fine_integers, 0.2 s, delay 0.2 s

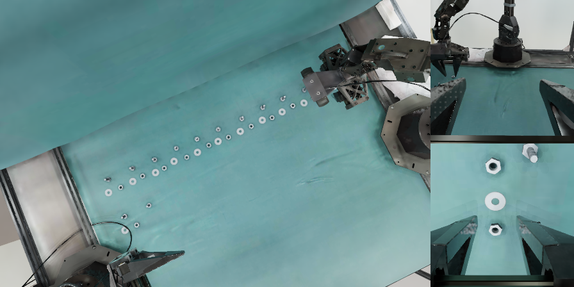R 214 -306 37, 0 0 -100, 100 1 0, 33. L 8 183 307, 3 -100 3, -100 -3 0, 62. Camera 136 75 760, 10 -5 -99, -42 -91 0
21402,-30575,3745,22125,22260,-29,3277,833,18337,30707,12077,-11682,12440,6240

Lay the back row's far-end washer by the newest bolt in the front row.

21222,-30349,1880,22136,22250,-6,3344,836,18338,30703,12073,-11676,12446,6240
